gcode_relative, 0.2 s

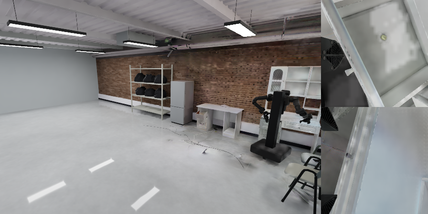R 250 -354 33, 63 38 -68, 52 -85 0, 108. L 13 212 -54, 41 -8 -91, -18 -98 1, 0. Camera -3850 -1352 1109, 53 82 -23, 84 -54 0

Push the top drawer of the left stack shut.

T1 G91 G1 X0.0 Y0.0 Z0.0 A0.0 B0.0 C0.0 S107.8
T2 G91 G1 X37.9 Y11.4 Z-0.2 A-0.1 B-0.3 C0.0 S0.0
